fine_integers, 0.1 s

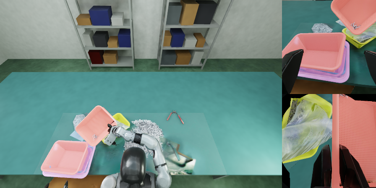R 292 210 264, 35 59 -73, 22 70 68, 9. L -27 397 319, 95 16 -27, 15 -99 -6, 82. Camera -75 -26 1082, 66 3 -75, 4 -100 0
29184,21043,26378,4980,26587,10074,894,-2714,39660,31875,-23940,-1215,-18090,8180

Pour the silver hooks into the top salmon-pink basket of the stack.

28921,22330,26300,4851,26537,11099,0,-2721,39646,31857,-23928,-1206,-18108,8180
